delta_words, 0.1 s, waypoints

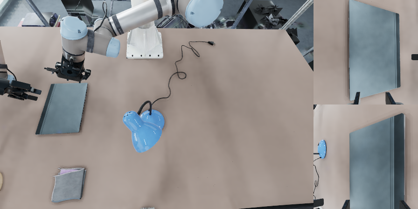R -571 616 318, 70 71 4, -71 70 -4, 87. L -396 574 396, -44 89 -6, -89 -45 -6, 49. Camera 704, 4 91 42, 100 -5 0

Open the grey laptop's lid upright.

R left 1 down 18 away 1 tipright 1 open 1 L down 1 away 1 tipaway 0 close 1
